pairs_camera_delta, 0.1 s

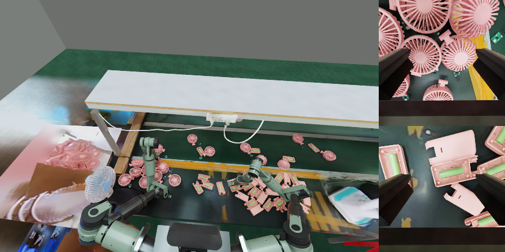R 341 430 1160, -4 51 86, 100 -3 6, 70. L -268 295 1209, 3 60 80, 44 -72 53, 71. Camera 1251, 2 -64 -77

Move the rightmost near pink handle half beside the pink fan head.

R: position x=-49 y=-1 z=-4 rotation rx=-1.9 ry=-1.7 rz=-2.6 grip=-5 | L: position x=+55 y=+17 z=+7 rotation rx=-3.3 ry=+8.2 rz=+5.5 grip=-1
